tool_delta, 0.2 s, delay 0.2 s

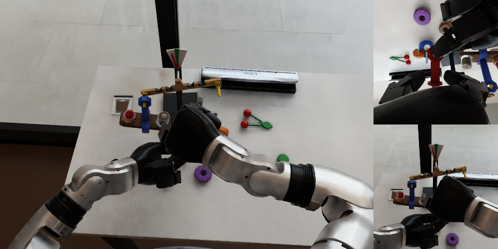R 6 549 301, 11 81 57, -97 -3 22, 30, tips -13 58 126, -14 96 123, -48 37 56. L -1 587 275, 92 -37 10, 17 64 75, 10, tips 19 77 119, 23 94 124, 51 42 48. Camera 709, -1 86 50, 100 1 0

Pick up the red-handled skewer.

R505475455506524512506t500501500i500499500 L500498500501501501490i500500500m500500500
